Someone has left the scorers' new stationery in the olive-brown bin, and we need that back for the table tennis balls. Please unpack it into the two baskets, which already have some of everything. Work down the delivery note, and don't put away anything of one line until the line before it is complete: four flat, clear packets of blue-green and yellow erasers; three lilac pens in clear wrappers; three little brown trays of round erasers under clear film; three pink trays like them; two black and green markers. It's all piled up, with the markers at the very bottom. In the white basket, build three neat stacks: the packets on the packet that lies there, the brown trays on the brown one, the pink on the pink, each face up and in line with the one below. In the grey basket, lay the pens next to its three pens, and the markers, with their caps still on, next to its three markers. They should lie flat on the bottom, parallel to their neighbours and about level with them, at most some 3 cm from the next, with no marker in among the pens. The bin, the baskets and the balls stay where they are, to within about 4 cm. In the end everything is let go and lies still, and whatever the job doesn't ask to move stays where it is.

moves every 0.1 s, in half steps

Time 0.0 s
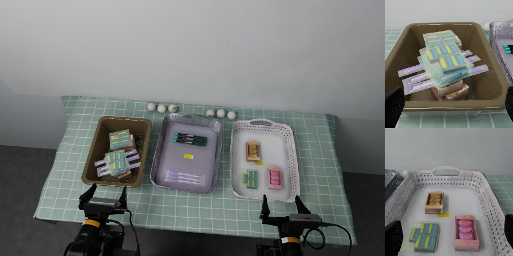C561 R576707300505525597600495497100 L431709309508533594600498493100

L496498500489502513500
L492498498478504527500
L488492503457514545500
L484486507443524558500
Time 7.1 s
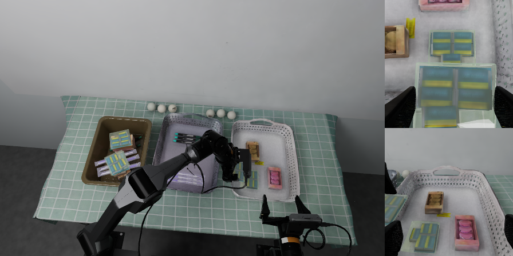C561 R576707300505525597600495497100 L548722329548588495491499400076

L556488497
L524484501
L504482504
L502480506
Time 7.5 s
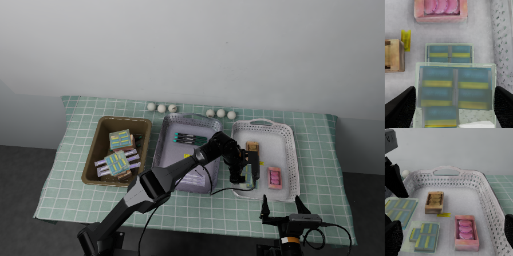C561 R576707300505525597600495497100 L553723328547588494491498400076

L502480506
L502480506
L500482504
L500488504
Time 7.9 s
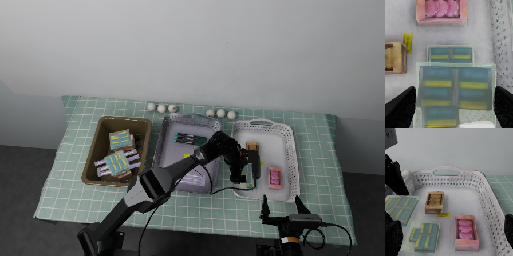C561 R576707300505525597600495497100 L553722328547588494491498400076

L498492504
L498492504
L498494502
L500494502
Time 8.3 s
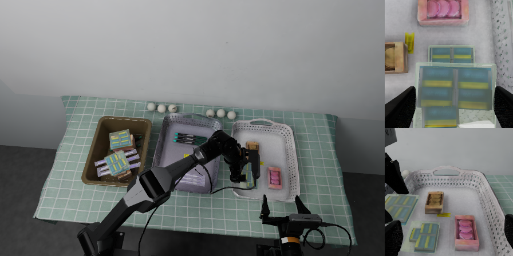C561 R576707300505525597600495497100 L553721328548588494491498400076

L500496500
hold
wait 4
R524498499494514500500
R546498495488530501500
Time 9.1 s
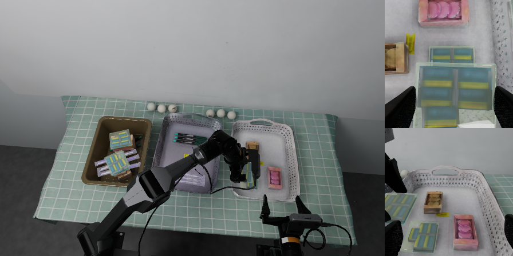C561 R577707300508526596600495493100 L553720328548588494491499400076

R583494485480552503500
R607492475474568506500
R618490459471578512500 L526510498500502496490
R621490446471582518500 L554520497502502494490
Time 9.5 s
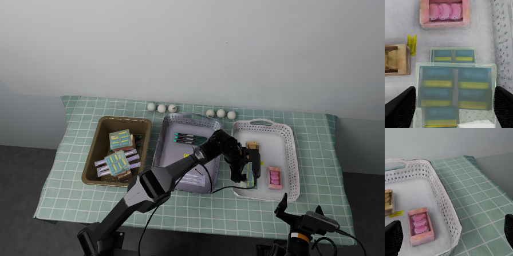C561 R595705295542539582590496456100 L555720329549587495491500400076

R612490435475580522500 L564550496
R604490429477578523500 L562580490
R582492433485564523500 L541590485
R566492440489552519500 L525584490498500506490
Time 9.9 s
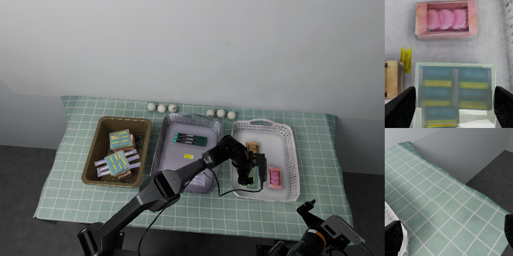C561 R611703285565553554564500423100 L562732329549587494490499400076

R538496462495530512500 L516564495
R519500481496514506500 L512548499500500502490
R506502496 L512528499
L510516497
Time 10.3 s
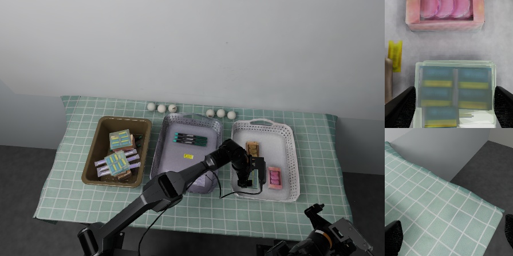C561 R614702282569556546556501417100 L563739329547588494491498400076

L508508498
L508504496
L508504496
L508504496
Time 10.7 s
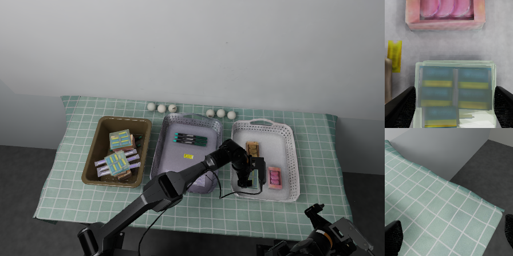C561 R614703282568557546556500417100 L563739329547588494491498400076

L508504498
L506504498
L504502500
hold
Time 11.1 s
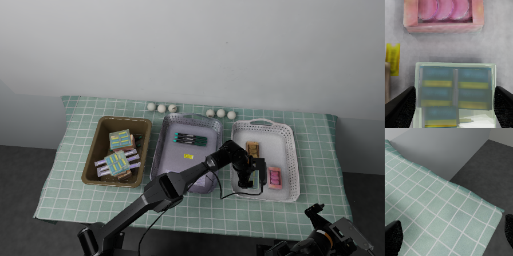C561 R614703282568557546556500417100 L564739328548588494490498400076

hold
hold
hold
hold
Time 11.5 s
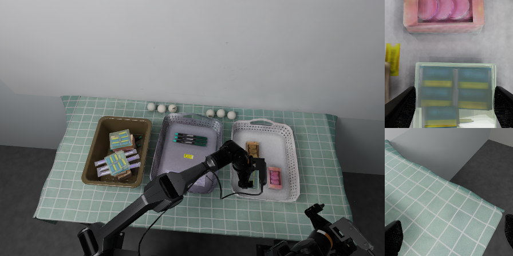C561 R614702282568557546556500417100 L564739328548588494490498400076

hold
hold
hold
L500500500500500500516
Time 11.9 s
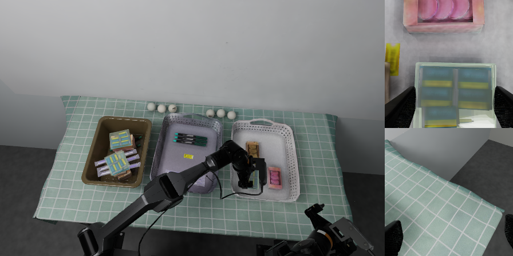C561 R614702282568557546556500417100 L564739328548588494490498400077

L500500500500498500516
L500500500500498500511
hold
hold
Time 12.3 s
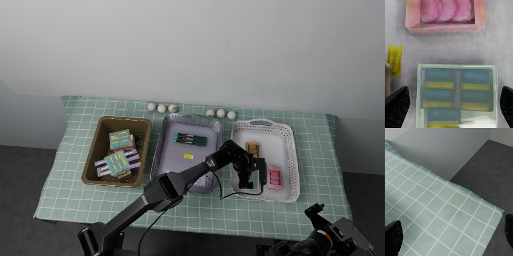C561 R614702282568557546556500417100 L564739329549587494491499400089

L498500496
L492472498
L488442499
L450416499500500502510
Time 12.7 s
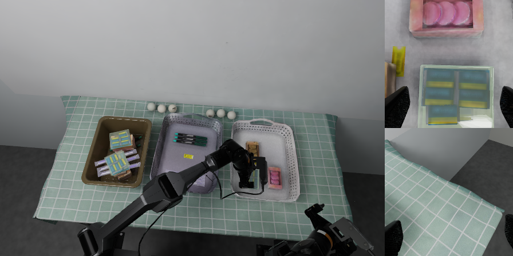C561 R614702282568557546556500417100 L563735328549587495491499400092

L414402499500500502510
L374416502500500502505
L356430511
L344452512
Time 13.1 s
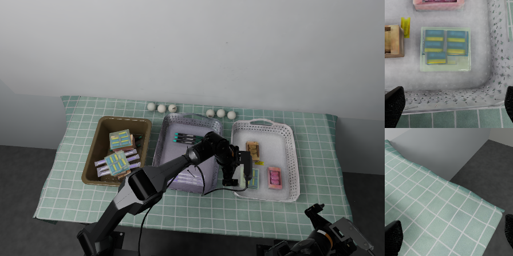C561 R614702282568557546556500417100 L543720327546588495491498400099

L342462510502498498500
L342468508502496498500
L342472506
L342478506500492496500
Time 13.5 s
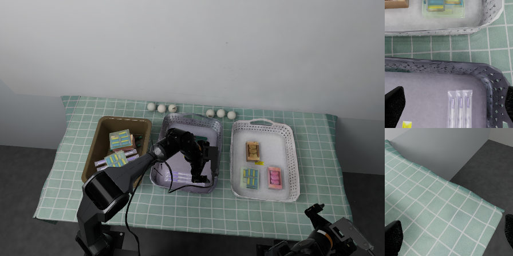C561 R614702282568557546556500417100 L515714328546588496493499400099

L340482504500490496500
L340484504500488498500
L340486502500486498500
L340488500500482498500
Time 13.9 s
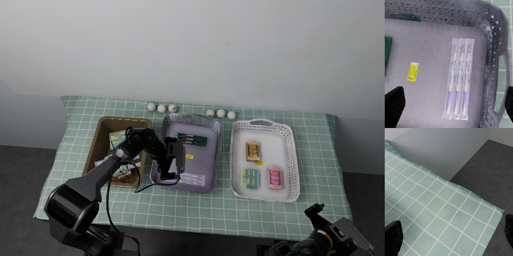C561 R614702282568557546556500417100 L488711330548588503502502400099

L337490494496480498500
L337490492496474496500
L339492492496470496500
L341492492496462496500
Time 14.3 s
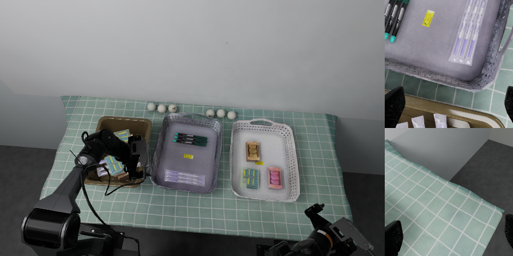C561 R614702282568557546556500417100 L459709331546588513520504402099

L341494492496458494500
L347494491496454494500
L353496491498452494500
L381498491498460494500
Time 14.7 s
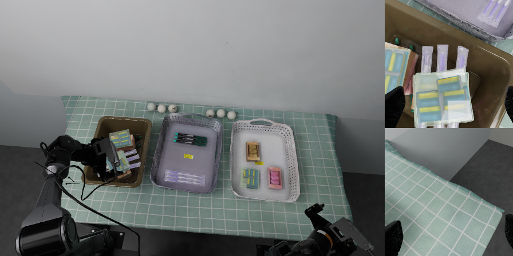C561 R614702282568557546556500417100 L432707332542587526547504412099

L407498492498466494500
L451500491496482494500
L481500491496492494500
L500500494496500494500
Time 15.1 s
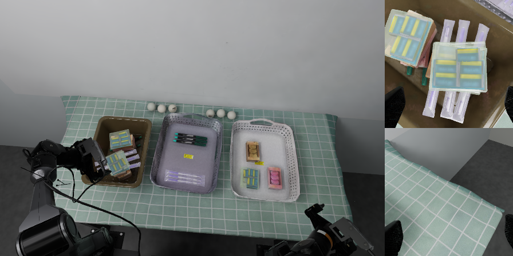C561 R614702282568557546556500417100 L423707332538587531557504418099

L504500494496502494500
L506500494496502494500
L504500496496502494500
L504500498
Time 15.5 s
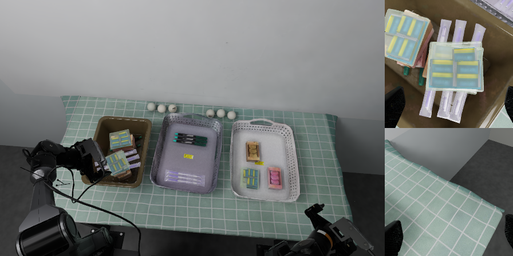C561 R614702282568557546556500417100 L423707331540587530556502417099

hold
hold
hold
hold
